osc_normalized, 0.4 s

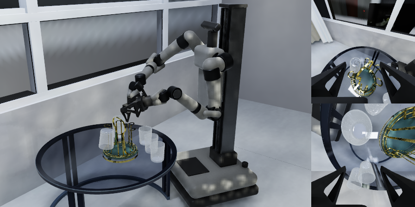R 467 -48 148, 0 0 -100, 84 54 0, 90. L 544 150 307, 84 -47 -26, -47 -88 8, 88. Camera 948 1706 901, -32 -88 -34, -94 34 0

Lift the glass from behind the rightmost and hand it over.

[0.334, -0.388, -0.027, -0.013, -0.005, -0.474, -1.00, 0.000, 0.000, 0.000, 0.000, 0.000, 0.000, -1.00]
